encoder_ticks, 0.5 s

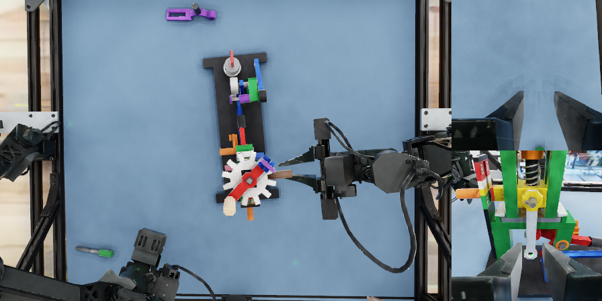R joints 9 85 15 55 4 2, -47 -99 123, -9 96 -26, 100 10 1, 17. L joints -43 116 78 -51 11 -25, -281 211 36, -17 9 -98, -94 30 19, 27. Camera 4 2 697, -2 3 -100, 0 -100 -3
2154,3017,2214,2670,2097,2066,17,1559,3364,2941,1466,2173,1762,27

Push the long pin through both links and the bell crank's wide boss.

2154,3017,2215,2670,2097,2066,17,1513,3432,3042,1189,2234,1651,27
